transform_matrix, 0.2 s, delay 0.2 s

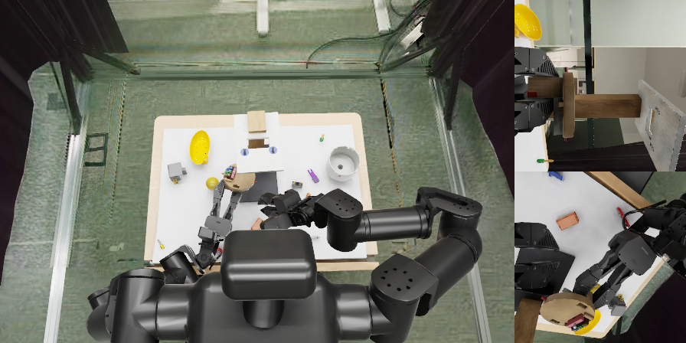R 306 -21 167, 25 45 -86, 81 38 44, 17. L 390 85 146, 96 -26 8, -27 -96 0, 28. Camera 3 16 1334, 34 -1 -94, -2 -100 1
right matrix: -0.523 0.814 0.253 0.306 0.809 0.380 0.449 -0.021 0.269 0.440 -0.857 0.167; gripper: 0.017
left matrix: -0.073 -0.265 0.961 0.390 0.018 -0.964 -0.265 0.085 0.997 -0.002 0.076 0.146; gripper: 0.028

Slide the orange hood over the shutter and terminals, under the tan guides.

right matrix: -0.300 0.916 0.268 0.285 0.829 0.111 0.548 -0.027 0.472 0.386 -0.792 0.147; gripper: 0.018
left matrix: -0.073 -0.263 0.962 0.390 0.013 -0.965 -0.262 0.087 0.997 -0.007 0.074 0.145; gripper: 0.014
